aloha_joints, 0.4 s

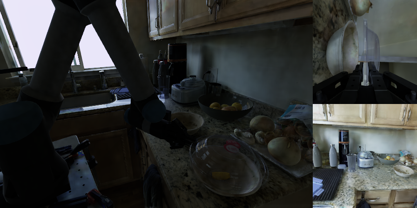R joints -194 -59 128 -59 -212 98, 441 -187 107, 31 -95 -9, 3 -8 100, 9. Camera 98 -480 424, 53 77 -37, 81 -58 -4
[-3.386, -1.034, 2.235, -1.027, -3.708, 1.714, 0.11]

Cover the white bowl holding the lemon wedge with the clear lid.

[-3.386, -1.015, 2.233, -1.045, -3.708, 1.715, 0.00]
